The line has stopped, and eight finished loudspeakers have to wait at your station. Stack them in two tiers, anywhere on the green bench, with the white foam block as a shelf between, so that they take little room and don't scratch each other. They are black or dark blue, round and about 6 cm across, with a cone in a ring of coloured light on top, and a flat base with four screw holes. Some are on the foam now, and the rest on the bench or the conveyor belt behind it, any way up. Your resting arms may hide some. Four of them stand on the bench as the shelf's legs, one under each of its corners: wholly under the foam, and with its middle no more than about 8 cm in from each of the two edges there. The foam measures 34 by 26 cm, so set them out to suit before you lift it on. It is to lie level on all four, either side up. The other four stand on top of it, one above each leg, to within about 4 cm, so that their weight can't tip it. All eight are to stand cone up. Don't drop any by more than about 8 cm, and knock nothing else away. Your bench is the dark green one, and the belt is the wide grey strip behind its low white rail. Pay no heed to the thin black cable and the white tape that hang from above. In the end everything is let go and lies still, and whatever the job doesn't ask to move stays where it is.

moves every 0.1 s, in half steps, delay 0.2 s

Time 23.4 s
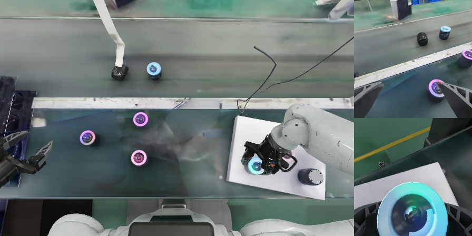C574 R571694258475587457414500550057e612584233 L398660279528559576593502464079e412654166

R500500500500500500460
R500476500
R500450500
R501438504
R501438506e491468467
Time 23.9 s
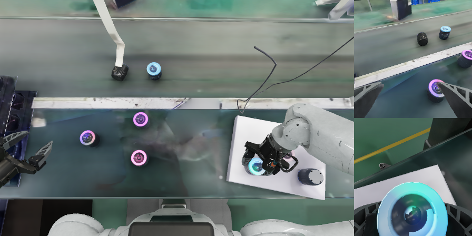C574 R570691257475586456414500550057e611582232 L398660279528559576593502464079e412654166

R501462504e499486476
R499486504
hold
hold
hold
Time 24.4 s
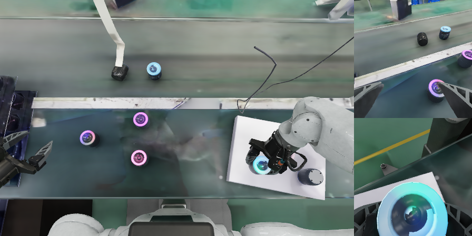C574 R571682258475587457413500550057e609576228 L398660279528559576593502464079e412654166

R490500500500504502490e497496503
R468500505499510504490e485486516
R439500510497520505490e467472536
R415504515495528505490e451462554
R402514518495532503490e436462570
R396530520496532499490e422466583
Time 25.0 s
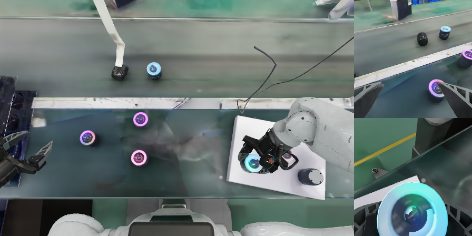C574 R561681260466585460420497560057e605573232 L398660279528559576593502464079e412654166

R395544516495530497490e414478589
R403554508497528495490e411490588
R418560500498524492490e413500579
R435558492498520492490e421508569
R453548490498514492490e438512553
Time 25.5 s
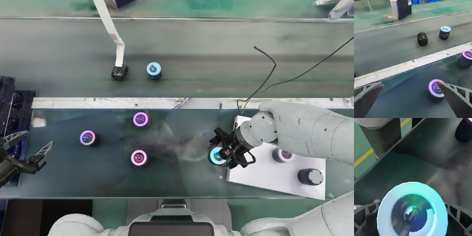C574 R534690266455585471443498582057e586567251 L398660279528559576593502464079e412654166

R473532490499506494490e462510531
R488514492e483506514
R497504497
hold
hold
